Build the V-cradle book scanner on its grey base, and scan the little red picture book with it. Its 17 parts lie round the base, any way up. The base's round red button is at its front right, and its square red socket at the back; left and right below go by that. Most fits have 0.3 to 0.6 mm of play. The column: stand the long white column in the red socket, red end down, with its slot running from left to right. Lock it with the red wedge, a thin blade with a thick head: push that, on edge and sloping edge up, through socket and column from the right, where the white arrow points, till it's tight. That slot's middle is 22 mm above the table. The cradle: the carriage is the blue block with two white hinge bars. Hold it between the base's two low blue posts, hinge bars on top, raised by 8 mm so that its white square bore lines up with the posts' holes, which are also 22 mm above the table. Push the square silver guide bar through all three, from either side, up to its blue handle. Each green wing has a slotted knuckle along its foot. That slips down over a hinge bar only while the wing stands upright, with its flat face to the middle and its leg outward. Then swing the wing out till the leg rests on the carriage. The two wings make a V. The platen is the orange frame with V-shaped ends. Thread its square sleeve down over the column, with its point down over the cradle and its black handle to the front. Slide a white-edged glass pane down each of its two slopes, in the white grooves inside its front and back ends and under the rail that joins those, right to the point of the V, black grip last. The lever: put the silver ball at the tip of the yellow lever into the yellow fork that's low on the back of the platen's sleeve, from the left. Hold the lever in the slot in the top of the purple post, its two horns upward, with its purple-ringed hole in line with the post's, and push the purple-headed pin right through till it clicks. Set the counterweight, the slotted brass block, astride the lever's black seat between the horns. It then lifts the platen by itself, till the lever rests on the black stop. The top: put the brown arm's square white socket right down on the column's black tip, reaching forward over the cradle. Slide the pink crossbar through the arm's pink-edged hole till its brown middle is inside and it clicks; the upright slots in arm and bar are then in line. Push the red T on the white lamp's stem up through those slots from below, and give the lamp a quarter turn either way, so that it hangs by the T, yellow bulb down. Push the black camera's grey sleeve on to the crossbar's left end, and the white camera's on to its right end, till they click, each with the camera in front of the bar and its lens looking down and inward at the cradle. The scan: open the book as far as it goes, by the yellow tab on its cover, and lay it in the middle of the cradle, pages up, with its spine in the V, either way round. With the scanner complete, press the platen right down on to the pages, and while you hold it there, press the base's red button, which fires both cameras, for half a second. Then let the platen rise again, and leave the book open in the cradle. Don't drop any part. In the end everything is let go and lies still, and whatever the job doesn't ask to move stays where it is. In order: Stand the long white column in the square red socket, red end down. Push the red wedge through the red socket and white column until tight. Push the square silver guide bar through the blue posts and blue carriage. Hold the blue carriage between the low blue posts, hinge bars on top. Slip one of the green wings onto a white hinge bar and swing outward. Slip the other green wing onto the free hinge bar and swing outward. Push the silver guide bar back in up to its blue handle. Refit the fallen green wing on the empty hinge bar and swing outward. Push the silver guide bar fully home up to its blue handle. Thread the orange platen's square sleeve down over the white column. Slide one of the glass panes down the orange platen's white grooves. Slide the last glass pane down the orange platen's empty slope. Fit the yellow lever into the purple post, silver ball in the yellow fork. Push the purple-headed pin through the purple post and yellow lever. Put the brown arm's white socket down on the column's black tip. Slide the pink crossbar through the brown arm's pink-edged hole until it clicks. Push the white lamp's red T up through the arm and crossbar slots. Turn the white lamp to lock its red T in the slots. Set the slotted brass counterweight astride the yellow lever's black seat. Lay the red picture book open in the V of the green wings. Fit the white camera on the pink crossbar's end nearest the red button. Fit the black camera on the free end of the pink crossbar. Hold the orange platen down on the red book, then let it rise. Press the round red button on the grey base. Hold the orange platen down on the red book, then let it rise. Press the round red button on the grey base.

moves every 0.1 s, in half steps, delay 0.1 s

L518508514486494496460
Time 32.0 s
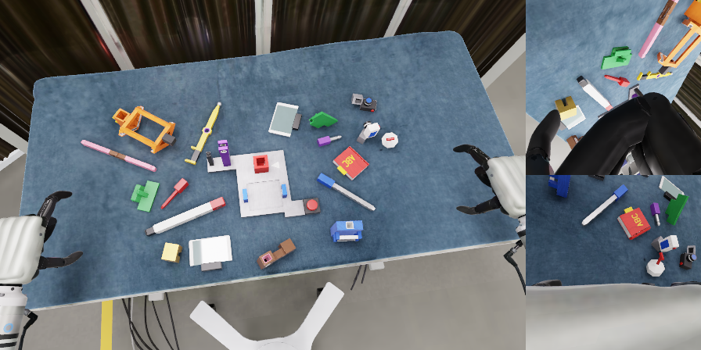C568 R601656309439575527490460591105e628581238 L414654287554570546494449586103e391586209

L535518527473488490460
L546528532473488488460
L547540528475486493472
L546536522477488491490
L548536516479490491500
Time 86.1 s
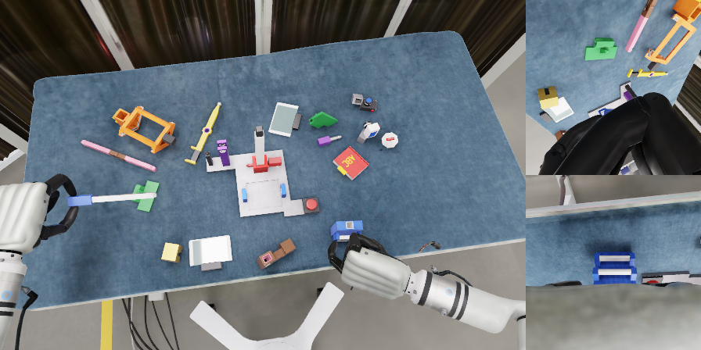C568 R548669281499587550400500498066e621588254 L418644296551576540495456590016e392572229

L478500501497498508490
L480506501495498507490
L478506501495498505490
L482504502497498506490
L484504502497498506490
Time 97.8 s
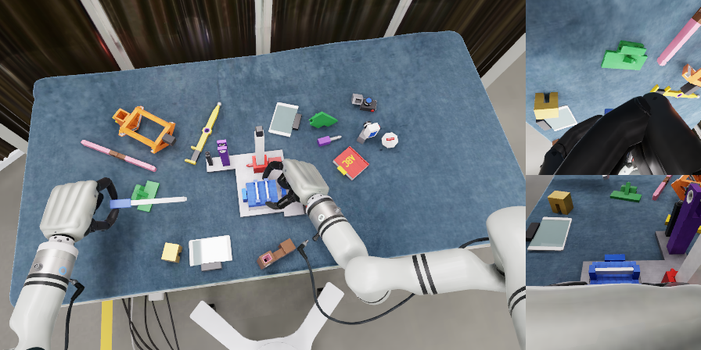C568 R506679312414550490489501599053e591617267 L430664300553581526490475596016e397581239

L541542509487498488490
L557552509484498484490
L535530507491498491490
L533530508491500491490
L540542515487500488490
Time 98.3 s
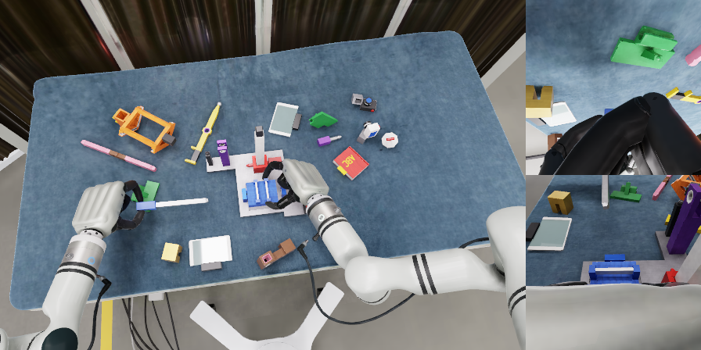C568 R506679312414550490489501599053e591617267 L439673302560578519487486598016e401586243

L549546514488502486490
L533530508491500491490
L527524508493500493490
L527520512493502491490
L527518510493502491490
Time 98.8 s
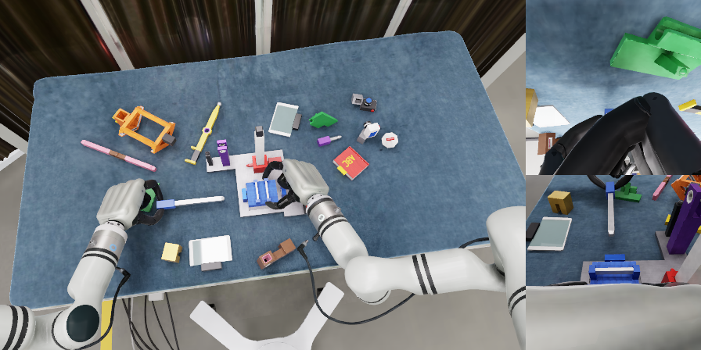C568 R506679312414550490489501599053e591617267 L447682305566574512486496599016e405590247

L521516509495502493490
L519514507495502493490
L516510504
L516504504
L516500502
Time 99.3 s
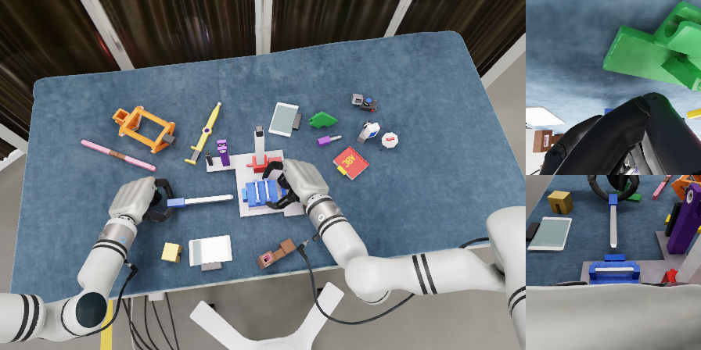C568 R506679312414550490489501599053e591617267 L451685306570571508487501599016e407591249

L518498502
L518498502
L514500502
L506500501
hold
